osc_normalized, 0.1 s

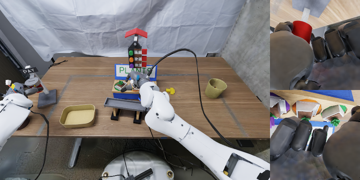R 525 84 128, 16 39 -91, -96 29 -4, 63, tips -78 -129 221, -77 -205 222, -31 -144 124, -10 -148 122, 4 -150 110. L 501 573 117, 63 -8 -78, 8 100 -4, 44, tips -56 135 228, -54 191 229, -23 143 133, -4 147 129, 10 155 118. Camera 42 15 612, 69 3 -73, 3 -100 -1

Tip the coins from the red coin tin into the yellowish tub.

[-0.024, -0.064, 0.041, -0.015, 0.007, 0.047, 0.13, 0.016, -0.035, 0.001, 0.016, 0.039, 0.001, 0.000, 0.000, 0.000, 0.000, 0.000, 0.000, 0.000, 0.000, 0.000, 0.001, 0.006, 0.005, -0.001, -0.001, -0.064, 1.00, 0.000, 0.000, 0.000, 0.000, 0.000, 0.000, 0.000, 0.000, 0.000, 0.000, 0.000, 0.000, 0.000, 0.000, 0.000]
